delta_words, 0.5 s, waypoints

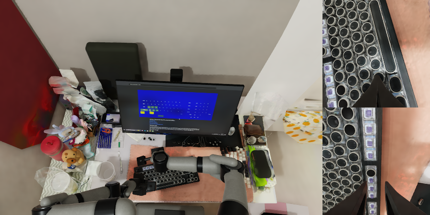R -30 1163 319, -1 100 4, -19 -4 98, 24. L -80 1194 218, 59 78 20, -4 27 -96, 0. Camera 1241, -1 87 49, 100 2 0

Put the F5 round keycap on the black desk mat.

R left 1 down 21 near 8 tipnear 2 ccw 1 close 1 L left 1 down 4 near 3 tipnear 1 tipleft 1
